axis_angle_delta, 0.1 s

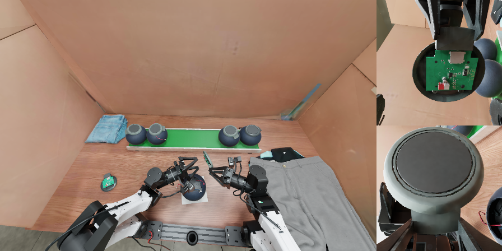R 210 -72 234, 38 91 -17, 9 -22 -97, 38. L 237 2 242, 45 -89 11, 1 -11 -99, 93. Camera -46 13 850, 64 5 -76, 6 -100 -1

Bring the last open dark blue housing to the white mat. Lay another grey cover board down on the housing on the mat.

right position: -0.3 0.4 -0.3; rotation: -0.56 -0.77 0.31 10.2; gripper: 2.3
left position: -0.6 2.9 -2.1; rotation: 0.08 1.00 0.02 8.4; gripper: 9.4
